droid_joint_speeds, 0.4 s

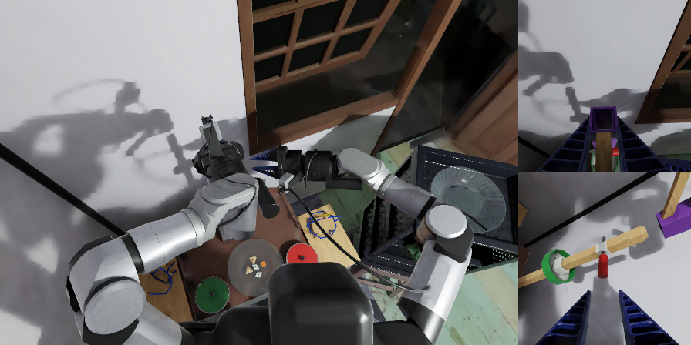R joints -92 -58 81 -83 4 -32 -61, 501 67 519, 15 96 -24, 47 15 87, 34. L joints 15 160 53 -115 80 69 -15, 499 173 654, 86 29 -42, 32 -95 1, 29. Camera 48 59 1342, 46 -1 -89, -4 -100 -1

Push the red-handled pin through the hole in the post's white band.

[0.00, 0.00, 0.00, 0.00, 0.00, 0.00, 0.00, 0.66, 0.03, 0.01, -0.02, -0.04, -0.05, -0.01, -0.07, 1.00]
